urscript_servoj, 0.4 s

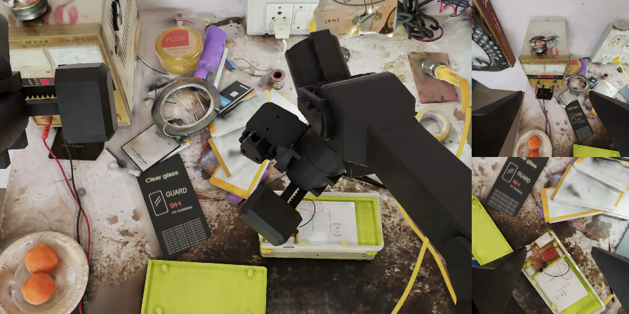R joints 16 103 75 -50 -10 -37, 348 -47 81, 14 23 -96, 81 -58 -2, 86. L joints 6 69 74 -45 0 1, 347 216 290, 76 8 -65, 9 -100 -1, 86. Camera 65 12 683, 48 1 -88, 2 -100 0
servoj([0.2841, 1.7964, 1.3054, -0.8752, -0.1828, -0.6518]) # right
rq_move(1) # right
servoj([0.1079, 1.2123, 1.2874, -0.7804, 0.0070, 0.0161]) # left
rq_move(0) # left

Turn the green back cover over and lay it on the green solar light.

servoj([0.5330, 1.6287, 1.0946, -0.8343, -0.2362, -0.8014]) # right
rq_move(0) # right
